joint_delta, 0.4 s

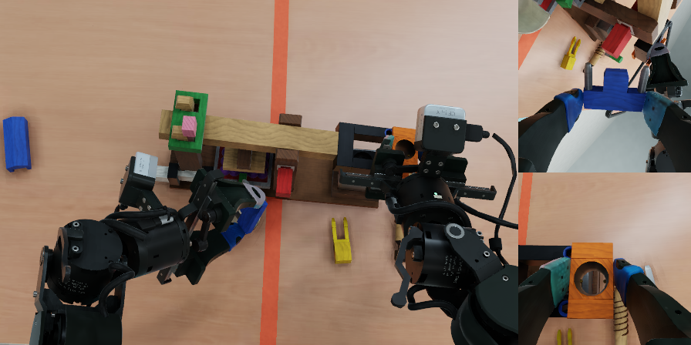R joints 5 37 -41 96 51 -36 -14, 318 -154 122, 77 3 -64, -5 -99 -11, 30. L joints 15 -3 -1 105 -70 27 62, 228 24 151, 39 -73 -56, 48 -36 80, 47. Camera 44 4 914, 29 1 -96, 3 -100 0

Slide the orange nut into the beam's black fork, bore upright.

R497501503505503506501470 L500500500500500500500454
